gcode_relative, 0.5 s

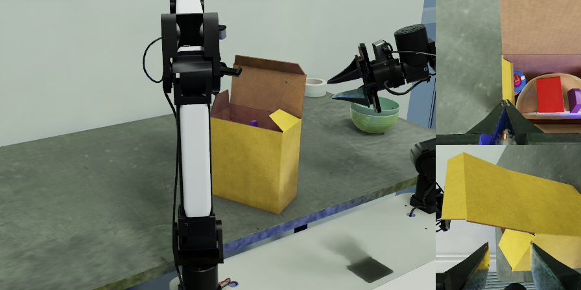R 163 -137 266, 66 68 -33, -6 -39 -92, 33. L 335 63 247, 25 -50 -83, -90 -44 0, 0. Camera -640 667 592, 78 -49 -38, -53 -85 0

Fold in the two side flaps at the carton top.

T1 G91 G1 X0.1 Y24.4 Z24.7 A32.8 B16.2 C-8.0 S34.8
T2 G91 G1 X-43.3 Y-10.9 Z-19.0 A-2.5 B-1.2 C0.5 S0.0
